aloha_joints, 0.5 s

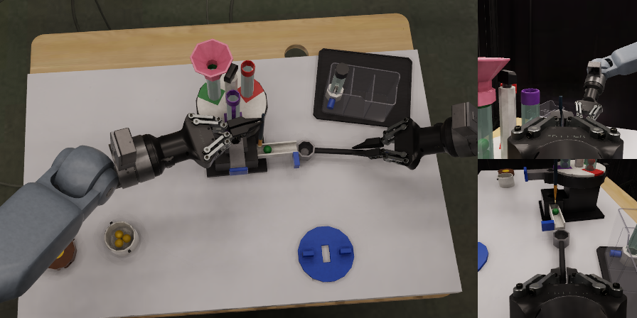R joints -13 47 -32 49 32 13 -66, 550 -206 35, 13 79 -60, 99 -15 1, 10. L joints 5 -49 56 -70 -67 -23 39, 564 -14 178, 29 -95 -9, -96 -29 0, 5. Camera 175 44 1147, 32 -2 -95, -7 -100 0
[0.089, -0.851, 0.972, -1.224, -1.161, -0.398, 0.685, 0.04, -0.223, 0.820, -0.561, 0.855, 0.561, 0.234, -1.153, 0.09]

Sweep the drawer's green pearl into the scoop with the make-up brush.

[0.105, -0.873, 0.978, -1.185, -1.155, -0.418, 0.696, 0.00, -0.223, 0.820, -0.561, 0.855, 0.561, 0.234, -1.153, 0.00]
